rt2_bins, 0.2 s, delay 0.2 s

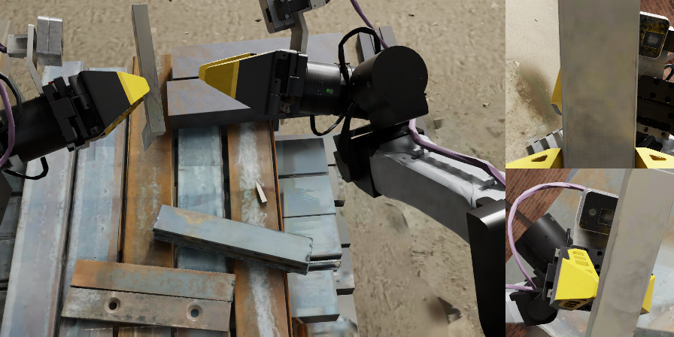R 418 57 294, -2 98 20, 66 17 -73, 94. L 405 140 280, 50 -86 -7, -41 -30 86, 32. Camera 48 9 735, 50 1 -86, 1 -100 0

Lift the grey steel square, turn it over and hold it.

0 129 135 132 129 128 130 1 128 128 125 128 128 128 255
